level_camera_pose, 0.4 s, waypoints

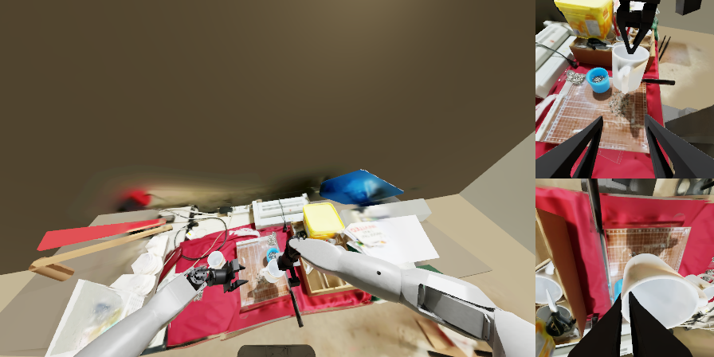R 77 828 277, -17 99 -2, -97 -17 -20, 9. L -104 809 237, 80 56 22, 30 -4 -95, 55. Base. Camera 1031, 0 67 74, 100 0 0
R519707319483599498403483480009 L474702309580556522530496405055 B500500500

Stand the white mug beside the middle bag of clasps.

R519707319483599497403483480000 L486704312583553517521499402057
